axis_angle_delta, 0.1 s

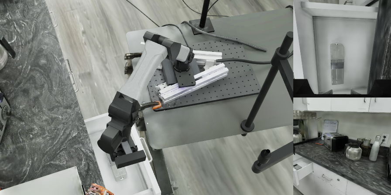R 323 322 200, 14 11 -98, 97 17 16, 35. Camera 321 874 1334, -11 -53 -84, -98 19 0

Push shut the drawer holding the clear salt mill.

position: -3.9 0.3 3.0; rotation: -0.05 -0.97 -0.25 9.4; gripper: 2.0
